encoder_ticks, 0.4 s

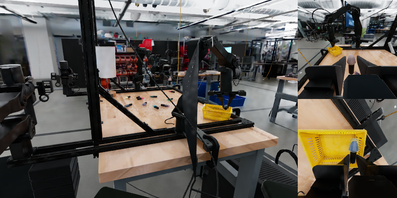R joints -70 100 70 -57 6 -29, 304 -376 78, 6 -9 -99, 74 -66 10, 15. L joints 26 101 47 46 26 4, 132 -11 185, -2 -99 -13, -100 2 1, 26. Camera -321 -1032 351, 27 92 -27, 96 -28 0
1250,3181,2845,1394,2114,1719,15,2342,3202,2579,2574,2339,2092,26

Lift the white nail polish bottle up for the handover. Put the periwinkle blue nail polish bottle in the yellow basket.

1250,3224,2777,1497,2117,1719,0,2342,3202,2579,2574,2339,2092,0
